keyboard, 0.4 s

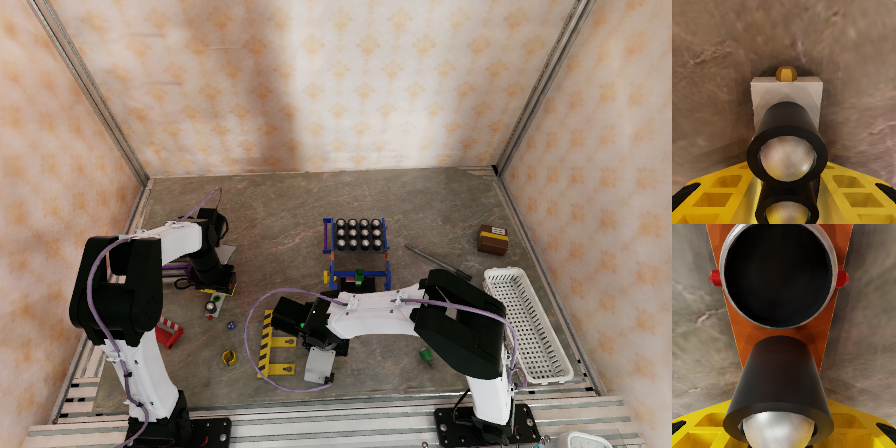R -6 820 308, 3 96 26, -99 -1 16, 29. L -281 821 438, 0 100 1, 99 0 -15, 29. Camera 833, 1 78 62, 100 -2 0

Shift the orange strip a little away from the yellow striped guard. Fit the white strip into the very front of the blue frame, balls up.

R> d1 r40 s1 x29 L> r40 s1 x29
